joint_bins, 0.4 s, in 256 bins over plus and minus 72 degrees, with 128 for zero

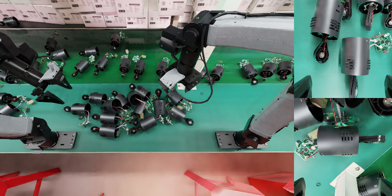R joints 51 105 88 -75 0 -78, 210 -144 125, -2 -3 -100, 78 63 -4, 80. L joints 10 81 51 -78 32 102, 171 341 112, -15 -56 -81, -98 0 19, 79. Camera -84 -5 560, 46 0 -89, 0 -100 0

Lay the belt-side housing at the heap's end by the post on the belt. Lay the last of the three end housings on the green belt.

129 128 130 126 126 129 211 128 128 127 128 129 128 208
